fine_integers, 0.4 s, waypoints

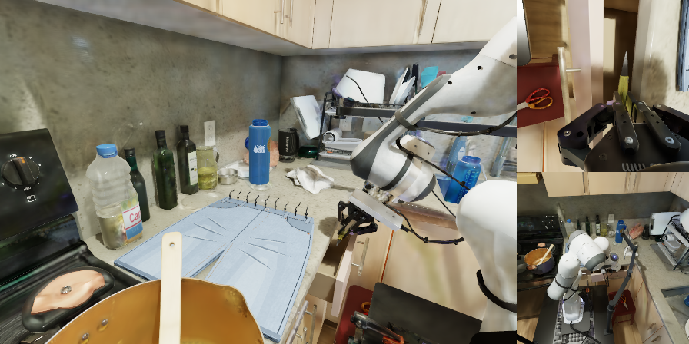R 305 -344 -13, 43 2 -90, 90 3 43, 14. Camera 201 372 432, 47 -81 -34, -86 -51 1
30508,-34402,-1286,19478,20169,4600,1352

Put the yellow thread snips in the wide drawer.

30315,-34300,-1362,19501,20215,4512,11
